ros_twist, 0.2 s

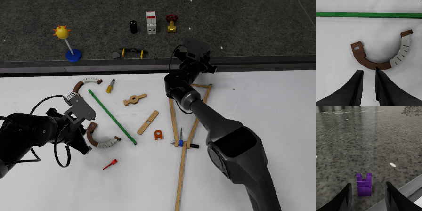R 626 -210 121, 79 -55 -26, -57 -82 1, 34. L 340 190 123, 39 -13 -91, -70 -68 -21, 14. Camera 91 -23 710, 48 -2 -88, -5 -100 0

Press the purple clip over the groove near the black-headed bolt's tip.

right_twist: {linear: {x: 0.026, y: -0.017, z: -0.013}, angular: {x: 0.00, y: 0.00, z: 0.00}}
right_gripper: {position: 0.034}
left_twist: {linear: {x: 0.000, y: 0.000, z: 0.000}, angular: {x: 0.00, y: 0.00, z: 0.00}}
left_gripper: {position: 0.014}
